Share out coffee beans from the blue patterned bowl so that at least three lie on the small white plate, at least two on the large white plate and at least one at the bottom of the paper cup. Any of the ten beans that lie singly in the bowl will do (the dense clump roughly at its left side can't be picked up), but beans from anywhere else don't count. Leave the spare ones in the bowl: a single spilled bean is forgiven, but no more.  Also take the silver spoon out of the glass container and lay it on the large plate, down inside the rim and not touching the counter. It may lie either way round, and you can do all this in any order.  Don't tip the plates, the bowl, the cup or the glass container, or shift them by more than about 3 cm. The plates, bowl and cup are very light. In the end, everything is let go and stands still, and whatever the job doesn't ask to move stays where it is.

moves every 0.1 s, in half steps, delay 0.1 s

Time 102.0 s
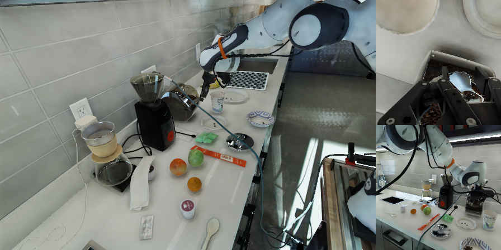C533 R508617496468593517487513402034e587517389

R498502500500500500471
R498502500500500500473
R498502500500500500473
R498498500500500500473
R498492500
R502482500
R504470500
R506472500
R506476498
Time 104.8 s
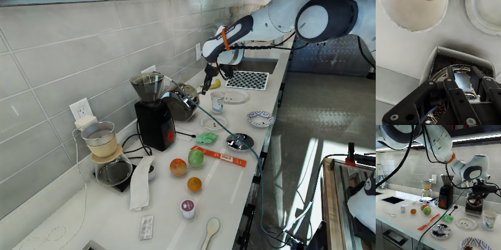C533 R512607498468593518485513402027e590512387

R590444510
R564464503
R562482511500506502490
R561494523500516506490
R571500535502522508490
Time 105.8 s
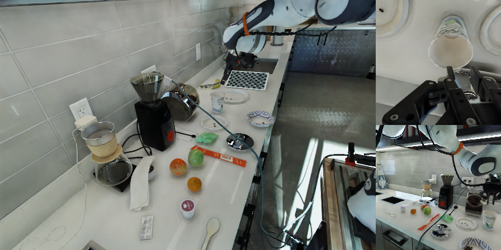C533 R541599507468592523468513406027e601504386

R539514574508528510490
R537522580506530512490
R538530592508532512490
R529526585508528510490
R528532591508528510490
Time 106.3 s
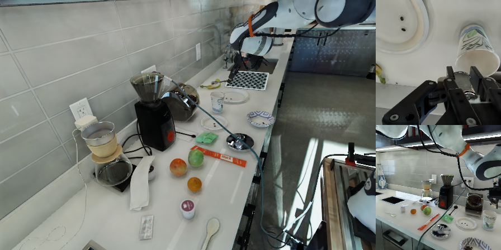C533 R551601515468590529455512412027e603506389

R526536593508530512490
R532542599509532514490
R524538589510528512490
R526544589510528510490
R524550591510530512490
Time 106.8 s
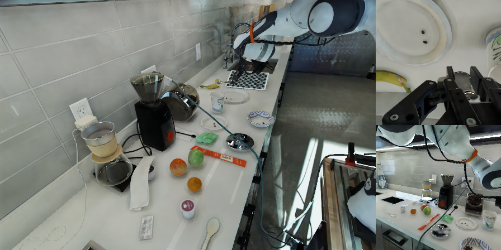C533 R559608526469588535440511421027e604512394

R528556595510532512490
R521550583508526510490
R523554585510528510490
R524556587510530512490
R528562591512532512490
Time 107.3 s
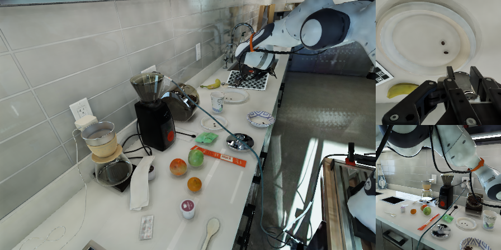C533 R566617535471586541428509431027e604521400

R523554581510526510490
R521562577510528510490
R517566575512528510490
R515568573512528510490
R507558562512524510490
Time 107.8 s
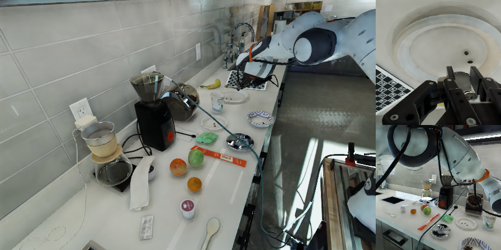C533 R573628543474585547417506444027e604533405

R504552556510516508490
R498544548510510506490
R498538544510508504490
R498534540510506504490
R496530538510504504490
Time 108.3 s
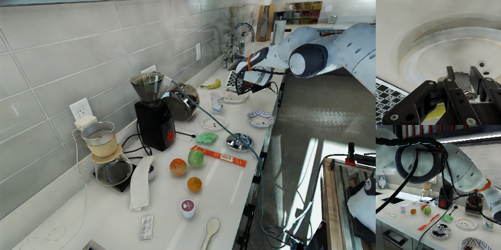C533 R575637548476584549413504451027e604543408

R495522534510504504490
R495520532508504504490
R493520528508504504490
R493522528508504504490
R493524526508504504490
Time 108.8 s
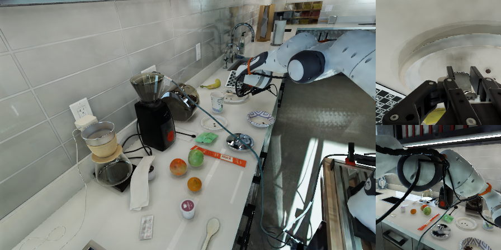C533 R576641549476583550413504451027e605548408

R493518524508504502490
R493512524508504502490
R493508524508504502490
R493506522508502502490
R495506522508502502490
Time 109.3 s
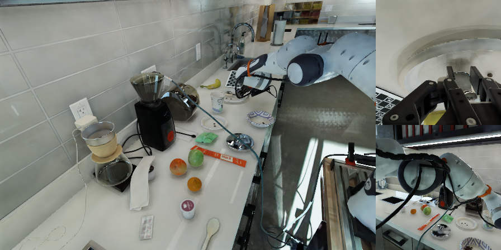C533 R576643550476583550413504451027e605551409

R495506520506502502490
R495506520506502502490
R495502516506502502490
R496500512
R498496508
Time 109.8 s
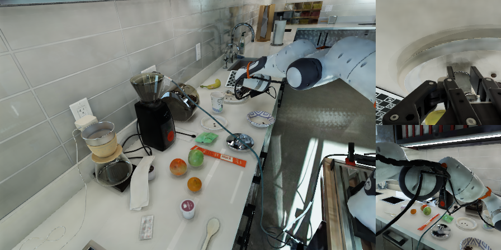C533 R575644552476582552412505452027e605554409

R498494504
R498492502
R500492500
R500492500
R500494498
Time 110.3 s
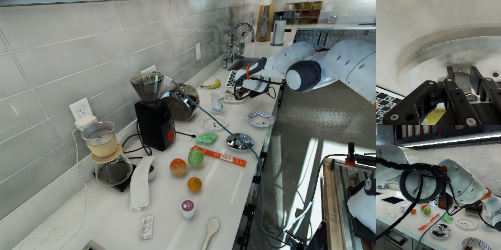C533 R575644552476581553412505452027e605556409

R500494498
R500496496
R500496496
R500496496
R500496496
R500496496
R500498496
R500500496
R502502494
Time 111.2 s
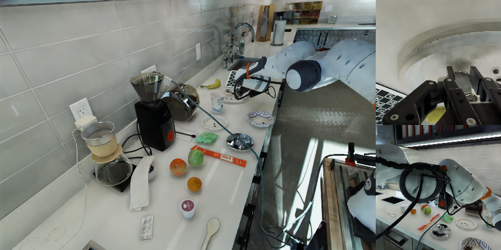C533 R575643553476581554412505453027e605555409

R502504494
R500502496
hold
hold
hold
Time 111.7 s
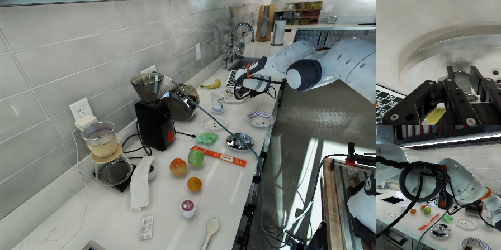C533 R575643552476581553412505453027e605555409

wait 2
R498500498498500500515
R498500498498500500515
R498500498498500500515
R498500498498500500508
R498500498
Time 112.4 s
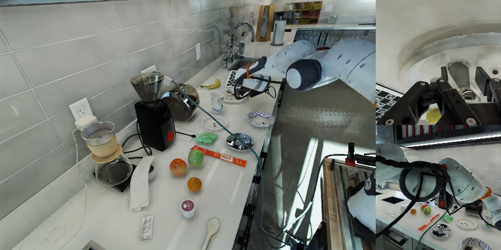C533 R575643552476581553412505453042e605554409

R500498500
R504482496
R506466494
R511436486500500500540
R511412480500500498540
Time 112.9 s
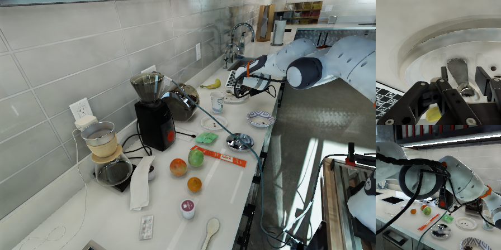C533 R575639552476581553412504453045e605550408

R513390473500498498540
R515380465500498498534
R516394463498498498525
R516412461498496498517
R513450469498496496508
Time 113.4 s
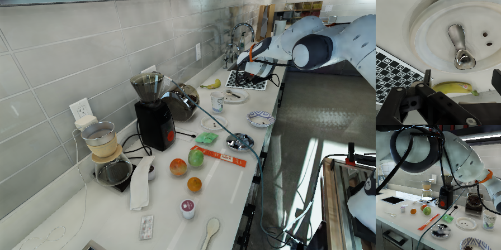C533 R576620550475580554411504454084e605535406

R511480476
R507502484498496496500
R504510490500496496500
R502508496502496496500
hold
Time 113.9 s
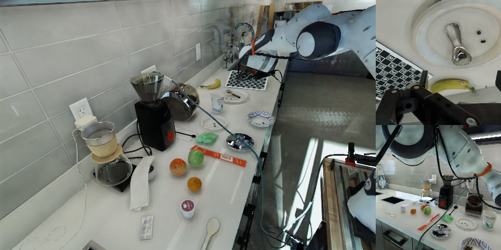C533 R578616547476582552411503454088e605527403

R500496504
R500494506
R500494506
R502496504
R500498504
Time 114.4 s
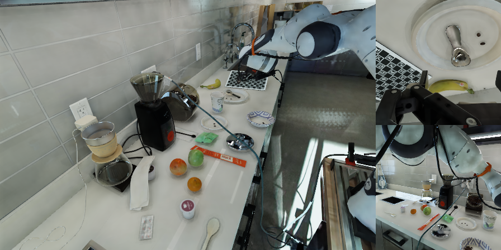C533 R578616546476582553412505452088e605527403

hold
hold
hold
hold
hold
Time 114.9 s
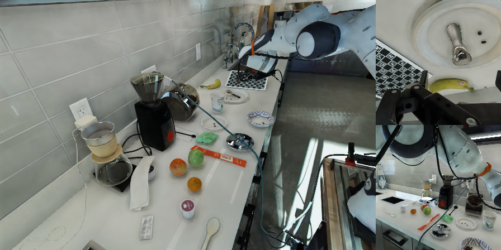C533 R578616547476581553412505453088e604527403

hold
hold
hold
hold
hold
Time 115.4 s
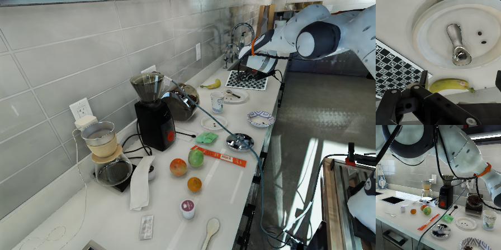C533 R578616547476581553412505453088e604527403

hold
hold
hold
hold
hold
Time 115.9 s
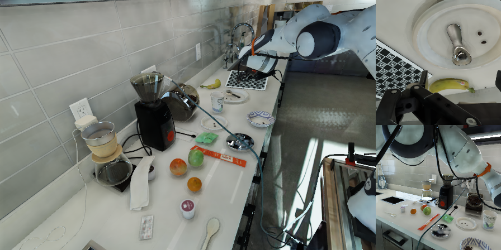C533 R578616547476581553412505453088e604527403

done
